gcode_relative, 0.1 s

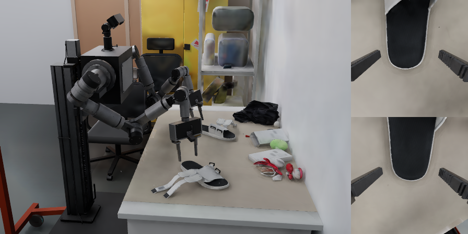R 413 -195 66, 9 -10 -99, -73 -69 1, 92. L 438 286 66, 28 -13 -95, -41 -91 1, 92. Camera 523 -1773 840, -10 93 -34, 99 11 0

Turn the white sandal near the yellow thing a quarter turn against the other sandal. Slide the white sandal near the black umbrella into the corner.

T1 G91 G1 X0.9 Y0.5 Z-1.6
T2 G91 G1 X2.9 Y0.5 Z-3.9 A0.0 B-0.1 C-0.9 S92.0
